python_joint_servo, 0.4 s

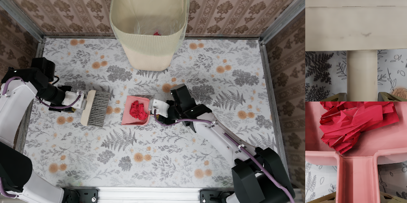R joints 27 113 68 -19 -31 -47, 345 -35 31, 8 62 -78, 99 -15 -1, 25. L joints 7 118 95 -72 12 104, 372 316 74, -9 -22 -97, -99 14 6, 20. Camera 214 -14 750, 25 0 -97, 1 -100 0
right.servo_j([0.468, 1.971, 1.181, -0.336, -0.534, -0.824])
right.gripper.move(0.025)
left.servo_j([0.128, 2.061, 1.655, -1.264, 0.214, 1.822])
left.gripper.move(0.020)

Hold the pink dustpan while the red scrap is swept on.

right.servo_j([0.467, 1.974, 1.180, -0.349, -0.540, -0.818])
right.gripper.move(0.000)
left.servo_j([0.131, 2.072, 1.662, -1.271, 0.240, 1.829])
left.gripper.move(0.000)
